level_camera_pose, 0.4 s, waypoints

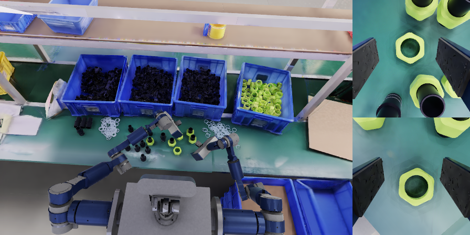R 155 1186 536, -29 91 29, 69 0 72, 60. L 41 1159 659, 35 91 20, 49 0 -87, 61. Camera 1246, 2 84 55, 100 -3 0
R539797384471591529569500572060 L510790415535591520549500413061

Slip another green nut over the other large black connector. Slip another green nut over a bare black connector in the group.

R541797383471591529572500570061 L513794415535591521551501414062
